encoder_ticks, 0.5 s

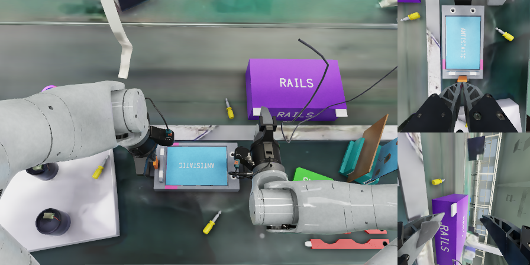R joints -2 -33 -43 -133 46 59 -68, 443 -175 117, 97 1 -26, 26 0 97, 78. L joints 117 82 -105 -118 -94 10 -33, 336 112 123, 0 -14 -99, -100 -1 0, 0. Camera 96 -2 859, 38 0 -92, 1 -100 1
2025,1678,1556,532,2570,2722,1280,78,3383,2978,855,705,978,2167,1674,0

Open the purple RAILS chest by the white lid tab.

2077,1615,1534,632,2579,2652,1347,79,3383,2978,855,705,978,2167,1674,0
